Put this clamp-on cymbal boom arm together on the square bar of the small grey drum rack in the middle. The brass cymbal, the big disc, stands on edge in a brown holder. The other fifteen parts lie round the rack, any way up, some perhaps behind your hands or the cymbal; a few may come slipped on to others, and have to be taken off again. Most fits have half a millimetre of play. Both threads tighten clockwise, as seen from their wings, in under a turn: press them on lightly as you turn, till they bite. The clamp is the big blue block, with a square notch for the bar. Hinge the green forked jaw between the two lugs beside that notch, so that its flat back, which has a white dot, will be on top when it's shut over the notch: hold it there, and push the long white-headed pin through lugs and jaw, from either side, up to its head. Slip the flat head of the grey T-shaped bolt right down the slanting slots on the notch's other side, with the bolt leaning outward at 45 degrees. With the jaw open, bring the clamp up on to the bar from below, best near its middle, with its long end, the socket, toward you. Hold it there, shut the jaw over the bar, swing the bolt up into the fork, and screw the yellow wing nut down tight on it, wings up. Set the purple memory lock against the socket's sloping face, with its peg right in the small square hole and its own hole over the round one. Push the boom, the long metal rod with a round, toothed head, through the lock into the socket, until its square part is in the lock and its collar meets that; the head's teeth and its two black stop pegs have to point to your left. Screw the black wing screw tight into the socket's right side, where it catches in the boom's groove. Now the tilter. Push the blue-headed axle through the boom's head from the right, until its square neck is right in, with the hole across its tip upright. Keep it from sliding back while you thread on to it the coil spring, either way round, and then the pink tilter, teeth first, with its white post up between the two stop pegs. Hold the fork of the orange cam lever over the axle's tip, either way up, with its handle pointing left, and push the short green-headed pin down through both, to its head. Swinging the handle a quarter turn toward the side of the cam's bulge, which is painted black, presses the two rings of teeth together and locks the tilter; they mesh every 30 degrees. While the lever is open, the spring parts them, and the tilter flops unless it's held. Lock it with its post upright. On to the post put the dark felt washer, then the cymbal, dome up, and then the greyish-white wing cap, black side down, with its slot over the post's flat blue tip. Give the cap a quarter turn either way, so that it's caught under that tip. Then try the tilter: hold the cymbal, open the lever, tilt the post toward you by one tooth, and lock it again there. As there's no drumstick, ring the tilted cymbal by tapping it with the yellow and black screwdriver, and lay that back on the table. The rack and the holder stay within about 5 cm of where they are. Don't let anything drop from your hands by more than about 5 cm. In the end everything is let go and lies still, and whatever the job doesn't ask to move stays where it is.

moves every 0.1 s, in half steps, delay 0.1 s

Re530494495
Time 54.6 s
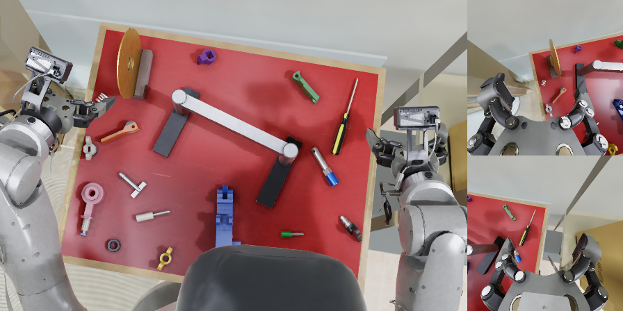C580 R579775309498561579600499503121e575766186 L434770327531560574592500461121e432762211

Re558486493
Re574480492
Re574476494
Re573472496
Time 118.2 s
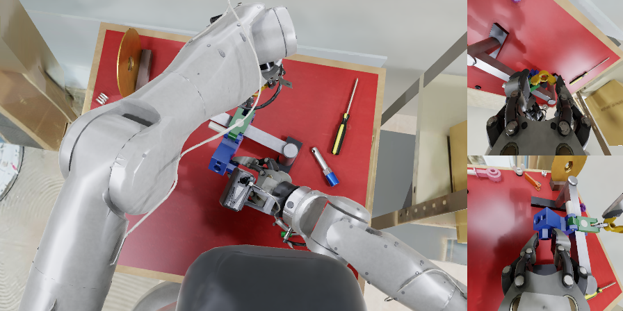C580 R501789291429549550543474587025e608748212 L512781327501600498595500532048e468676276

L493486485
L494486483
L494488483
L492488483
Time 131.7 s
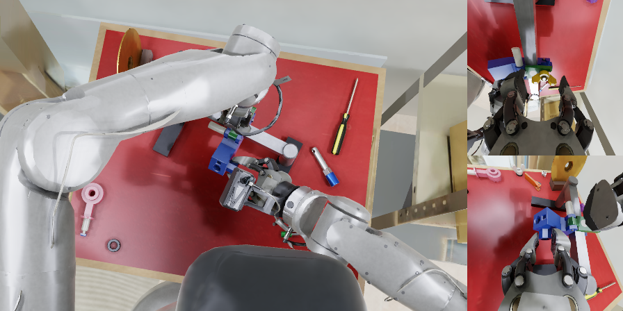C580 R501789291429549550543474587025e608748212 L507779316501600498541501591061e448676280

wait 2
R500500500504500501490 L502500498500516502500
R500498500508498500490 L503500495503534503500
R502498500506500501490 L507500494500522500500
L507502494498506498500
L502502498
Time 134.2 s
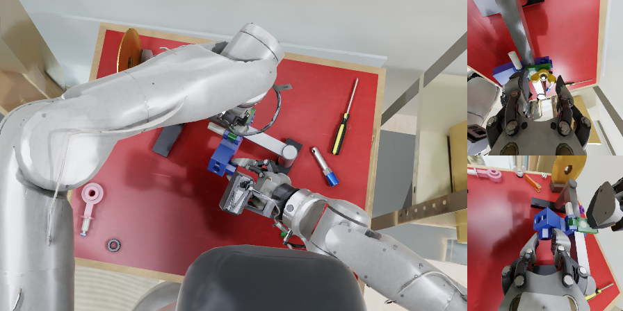C580 R500789291428547551542471586025e609748212 L508779316501600496559502581048e447678281

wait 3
L498504500500508500490
L498504500500516500490
L500504498500526500490
L500504498502534500490e519478494
L498504498500538500490
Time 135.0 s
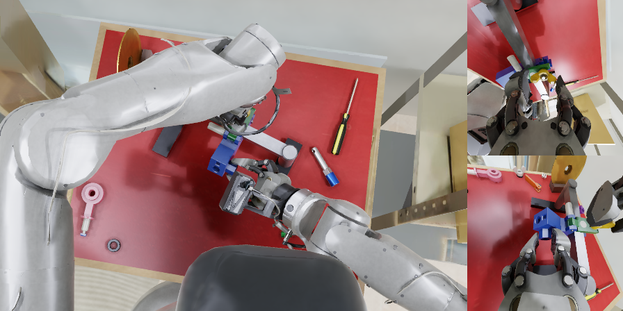C580 R500789291428547551542471586025e609748212 L508779316501600496570502571048e447678281

L495504497500540502490
L498504498502552500490
L498502498502566500490
L500502498500572498490e523480493
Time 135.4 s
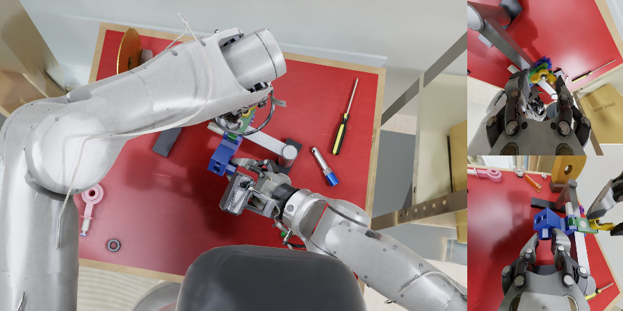C580 R500789291428547551542471586025e609748212 L508779316501600497590501543048e450675280

L498502498500572498490e534470488
L493502497502572502490
L495502497502572502490
L495502497500572500490
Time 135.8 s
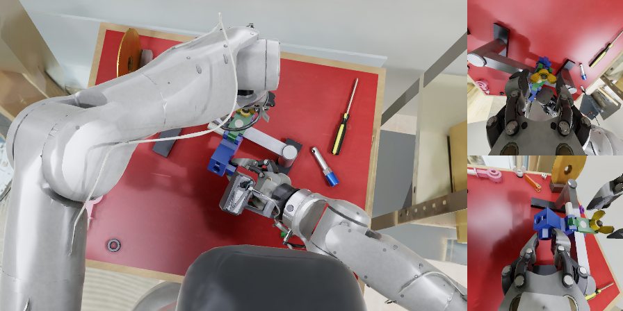C580 R500789291428547551542471586025e609748212 L508779316501600497600498492048e455671278

L497502497500570500490
L498502498502570500490
L498502498502572500490e497506503
L497502495500570500490e493510504
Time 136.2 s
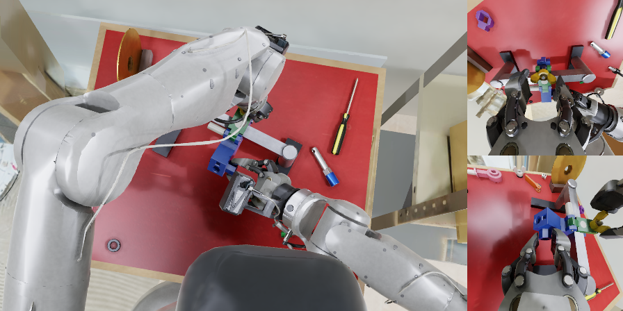C580 R500789291428547551542471586025e609748212 L507780316501600498582498443048e457669277

L499502494498570498490
L499502496500570500490
L501502496500570500490
L501500496502570500490e495506503
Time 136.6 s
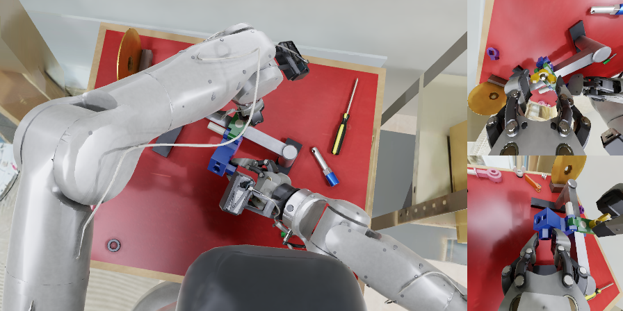C580 R500789291428547551542471586025e609748212 L507780316501600497543497410048e457670277

L501500496502572498490e489508505
L501500496499572496490
L501500496500570498490
L501500496500570500490
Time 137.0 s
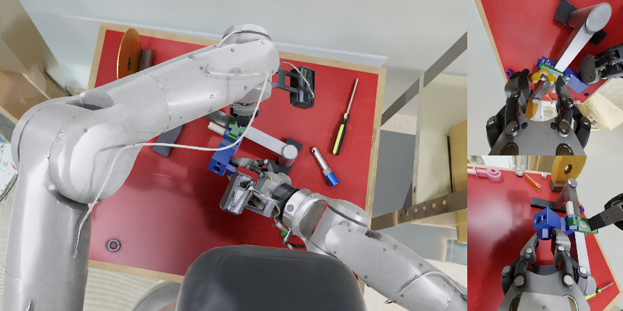C580 R501789291428547551542471586025e609748212 L506780316501600498491498400048e456671278

L501500496500570500490
L501502496500570498490e475522510
L501502496500570498490e466530514
L503502493498540498490
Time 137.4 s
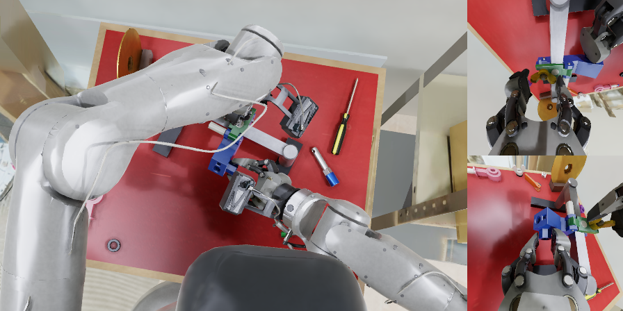C580 R501790291428547551542471586025e609748212 L506780316501600499443499418048e454673279

L503502493498510498490
L501502496
L501502494
L501502494
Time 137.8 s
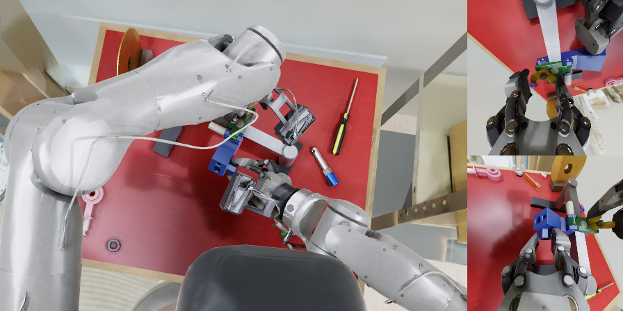C580 R501790291428547551542471586025e609748212 L506780317501600498434499425048e452675280

L501502494
L501502496
L501502496
L501502496
L501502496
L501502496
L501502496
L501502496
R500498500500498500514 L501502496
R500498500500498500514 L501502496
R500500500500500500512 L501502496
R501514494 L501502496
R500516492 L501502496
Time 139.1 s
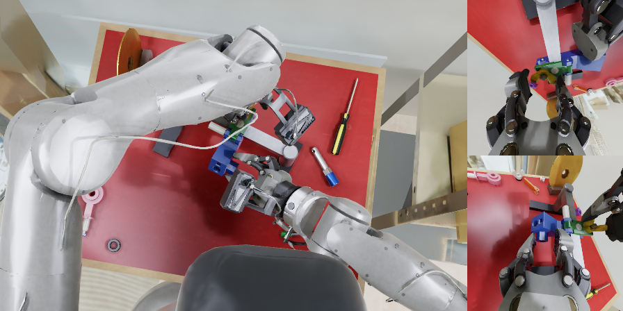C580 R500787292427545552542470586037e609748212 L506780316501600498434499425048e451675280

R502516491 L501502496
R502516491 L501502496
R502518491 L501502496500516500490
R502518491 L501502496500530500490
R516508482 L501502496500534500490
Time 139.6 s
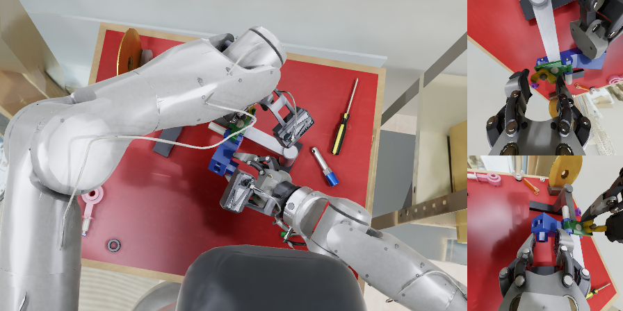C580 R500787292427545552543470585038e609747212 L506780316501600498429500430048e452675280

R530498471 L502502498498534500490e523484493
R538500467 L502502498500532502490e525484492
R534506468495498495500 L500502498500528502490
R526508472495498495500 L502502498500524502490
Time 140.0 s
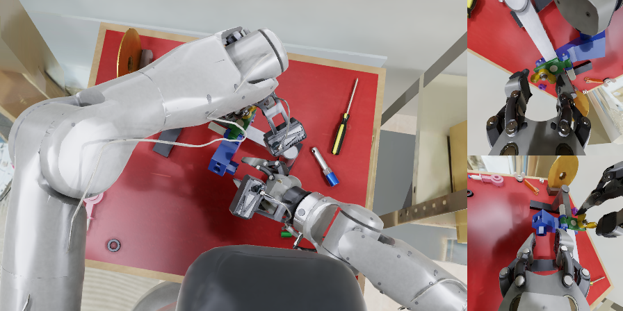C580 R505783289427545552543470585038e613744209 L507780316501600497415500448048e454673279

R516514480495500497500 L502502498500512500490
R514516480495500497500 L502502498500510500490e528478488
R514516479495500497500 L502502498500512500490e536472486
R514514480495498497500 L500502498502514502490
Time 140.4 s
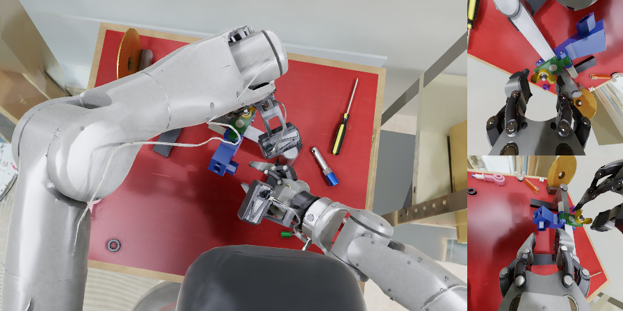C580 R508781287427544553543469585038e616742207 L507780316501600497410500457047e456672278

R514516480493498495500 L500502498502512502490
R515516482493500495500 L500502498500512502490e526486488
R514514480495500497500 L500502498500512502490e534484486
R513518483495500497500 L500502500500508502490
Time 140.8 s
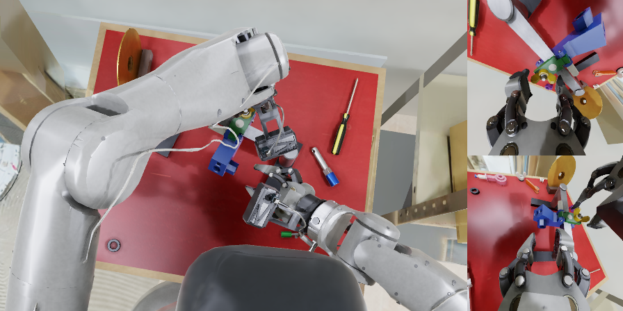C580 R510780286427545552543470585038e618740205 L507780316501600498407500464047e460669276

R507522486495498495500 L500502500500520502490
R504522489495498495500 L500502498500532500490
R504520489495500497500 L502502498502536502490
R504520489495500497500 L502502498502536502490e517494492
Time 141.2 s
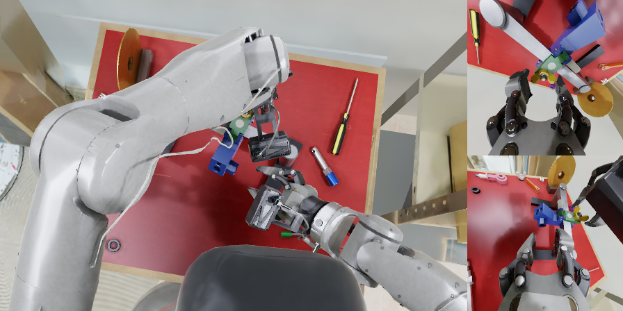C580 R511779285427545552543469585038e619739204 L507780317500600498402500479047e463668275

R503522487495498497500 L502502498500522502490
R502522489495498497500 L500502498500508502490
R504522489495500495500
R504524489493500495500 L502502498
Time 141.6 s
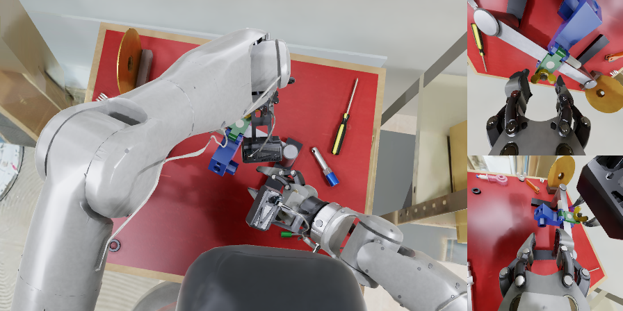C580 R511779285427544552543470585038e619739204 L507780317500600498400500491047e464667274

R502522489495498497500 L502502498
R502522489495498497500 L500502498
R504522491495500495500 L500502498
R504522491495500495500 L502502498
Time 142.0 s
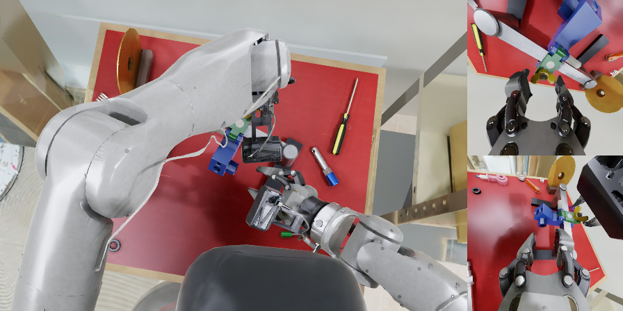C580 R511779285427545552543470585038e619739204 L507780317500600498400500491047e464667274

R502520489495500497500 L502502498
R502520489 L500502498
R502520489495498497500 L500502498
R502520489495498497500 L502502498
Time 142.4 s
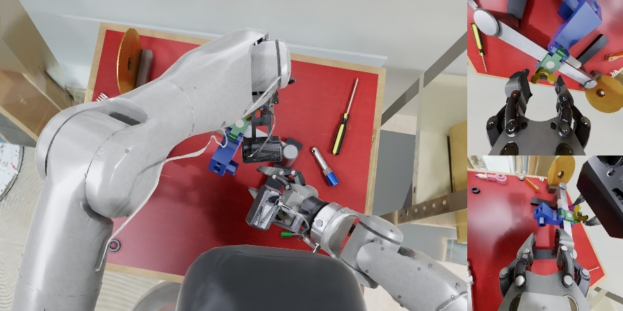C580 R511779285428545553543470585038e619739204 L507780317500600498400499491047e464667274

R502522489495498497500 L502502498
R502522491495500497500 L500502498
R504522491495500495500 L500502498
R504522489495500495500 L502502498
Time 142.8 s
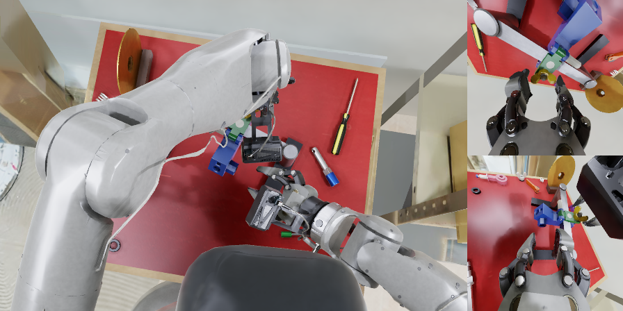C580 R511779285427544552543470585038e619739204 L507780317500600498400499491047e464667274

R502522489495498497500 L502502498
R502522489495498497500 L500502498
R502522489495500497500 L500502498
R502522489495500495500 L502502498
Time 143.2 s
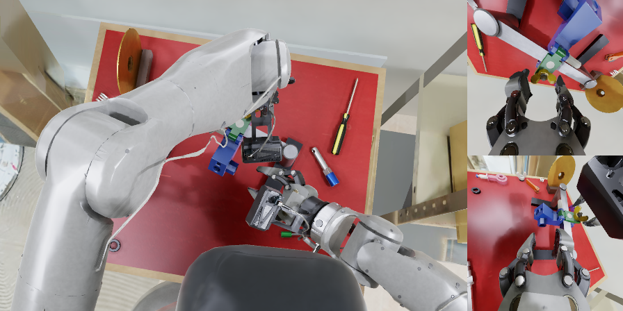C580 R511779285427544552543470585038e619739204 L507780317500600498400499491047e465667274

R502522489495498495500 L502502498
R501522487495498497500 L500502498
R502520489493498497500 L500502498
R502522489493500497500 L502502498
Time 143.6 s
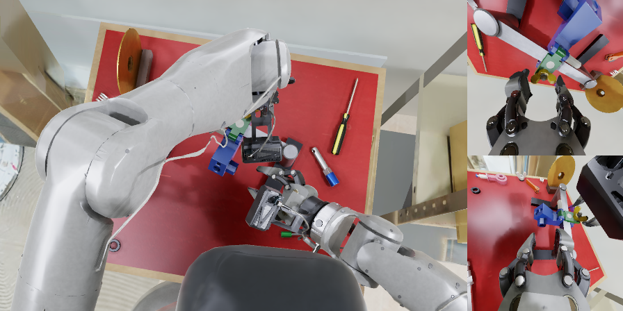C580 R511779285427544552543470585038e619739204 L507780317500600498400499491047e465667274

R504522491495500497500 L502502498
R504524489495500495500 L500502498
R504524489495498495500 L500502498
R502522489495498497500 L502502498
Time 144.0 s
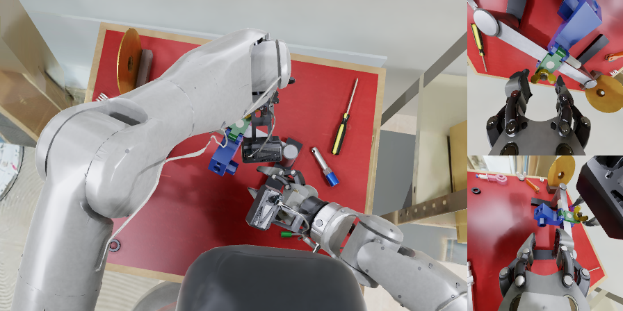C580 R511779285427545552543470585038e619739204 L507780317500600498400499491047e465667274

R502522489 L502502498
R504524491495500495500 L500502498
R504524489495500495500 L500502498
R502522489495500497500 L502502498
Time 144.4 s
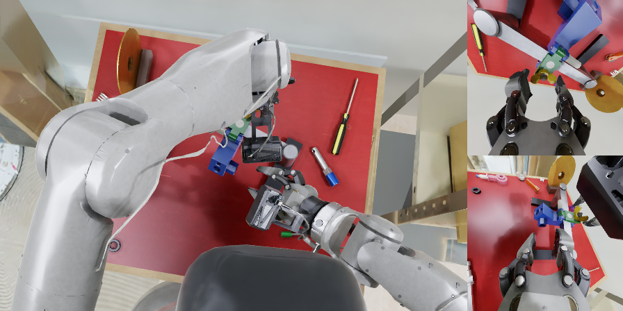C580 R511779285427545552543470585038e619739204 L507780317500600498400499491047e465667274

R502522489495498497500 L502502498
R501522487495498497500 L500502498
R502522489495500495500 L500502498
R502522489495500495500 L502502498
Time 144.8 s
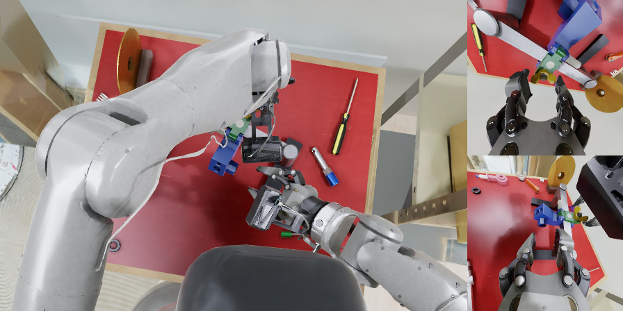C580 R511779285427545552543470585038e619739204 L507780317500600498400499491047e465667274

R501522487495498497500 L502502498
R501522487495498497500 L500504498
R502524489495498497500 L500502498
R504524489495500495500 L502502498
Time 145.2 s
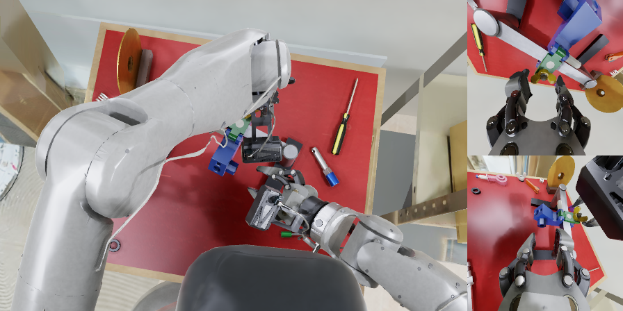C580 R511779285427544552543469585038e619739204 L507780317500600498400499491047e465667274

R504524489493500495500 L502502498
R501522487493498497500 L500502498
R501522487495498497500 L500502498
R502522489495500497500 L502502498
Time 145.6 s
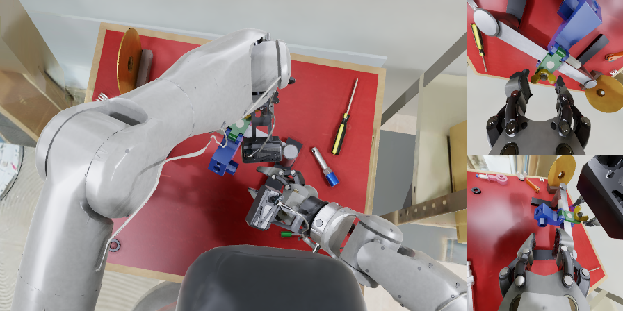C580 R511779285427545552543470585038e619739204 L507780317500600498400499491047e465667274

R504524491495500495500 L502502498
R504524489495498495500 L500502498
R502522489495498497500 L500502498
R502522489495500497500 L502502498
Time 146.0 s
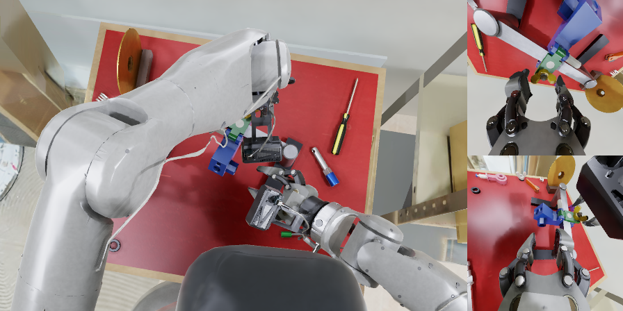C580 R511779285427545552543470585038e619739204 L507780317500600498400499491047e465667274

R504524489495500495500 L502504498
R503524487493498495500 L500502498
R501522487493498497500 L500502498
R502522489 L502502498
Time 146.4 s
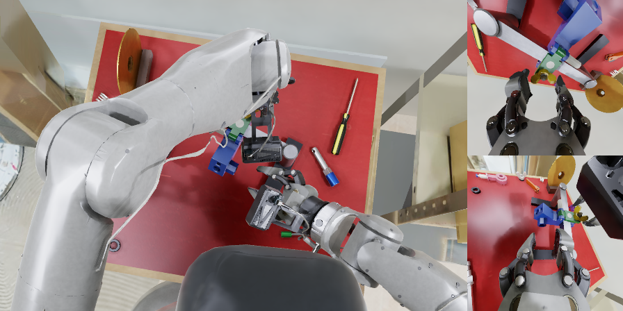C580 R511779285427545552543470585038e619739204 L507780317500600498400499491047e465667274

R502522489 L502502498
R504522489495500497500 L500502498
R512534462488496484490 L500502498
R520544434480492474490 L502502498
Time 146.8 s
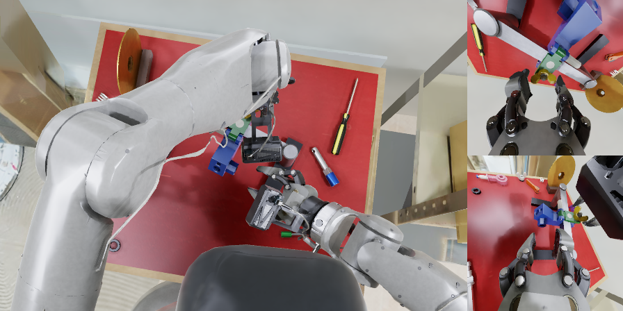C580 R511780284428546552542470586036e620738204 L507780317500600498400499491047e465667274

R514536442483492479493 L502502498
R516536443483492479500 L500504498
R521544430477490472500 L500502498
R516534443483492479500 L502502498
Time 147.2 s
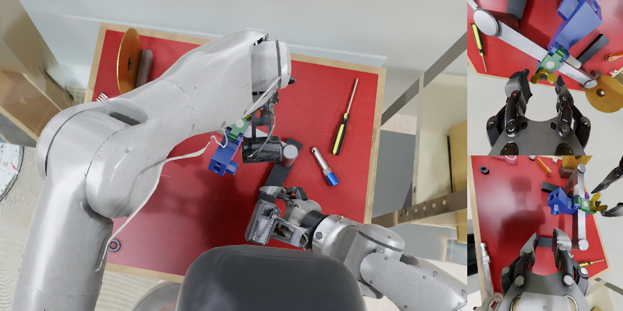C580 R515784274434561543534473590028e622736204 L507780317500600498400499491047e465667274

R516532443485492481500 L502504498500508500490
R523542427479492472500 L502504498500514500490
R516534441483492479500 L500502498500512500490
R514530442483492481500 L500504498500514500490
